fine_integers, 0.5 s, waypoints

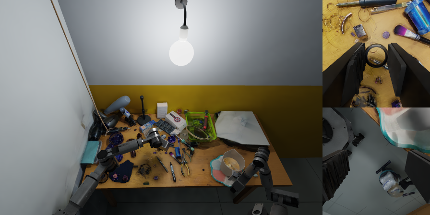R 281 -448 115, 0 1 -100, 66 -75 0, 72. L 525 6 117, 25 -15 -96, -50 -87 0, 27. Camera -89 16 1133, 70 -1 -71, 1 -100 2
28077,-44790,11475,-29330,-11085,-105,7194,52454,640,11661,29300,-7766,4390,2735

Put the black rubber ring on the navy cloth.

28073,-44762,11459,-29328,-11088,-112,7187,52391,797,12734,29290,-7746,4405,1962
